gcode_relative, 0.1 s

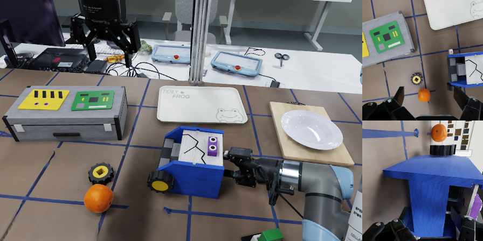R 435 -84 79, 36 88 -32, 3 33 94, 77. L 482 220 368, 8 2 -100, -16 -99 -3, 88. Camera -30 24 642, 76 3 -65, 7 -100 4

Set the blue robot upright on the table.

T1 G91 G1 X-0.1 Y1.9 Z2.3 A-0.3 B-0.1 C0.0 S69.7
